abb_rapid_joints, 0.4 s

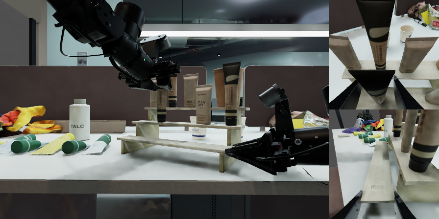R joints 8 120 18 89 -49 -10, 317 -134 39, 54 83 -17, 84 -55 -1, 49. L joints -34 106 72 13 -3 1, 473 10 172, 79 -47 -38, -51 -86 0, 44. Camera -38 -5 116, 100 2 0, 2 -100 0
T_ROB_R: MoveAbsJ [8.2,119.7,18.0,89.3,-49.4,-10.5], vmax, fine, tool0;
T_ROB_R: g_MoveTo 48.8;
T_ROB_L: MoveAbsJ [-33.5,105.8,71.9,13.1,-2.6,0.9], vmax, fine, tool0;
T_ROB_L: g_MoveTo 44.0;

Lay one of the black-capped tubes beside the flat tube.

T_ROB_R: g_MoveTo 41.7;
T_ROB_L: MoveAbsJ [-33.5,106.0,72.5,12.7,-2.6,0.9], vmax, fine, tool0;
T_ROB_L: g_MoveTo 26.4;
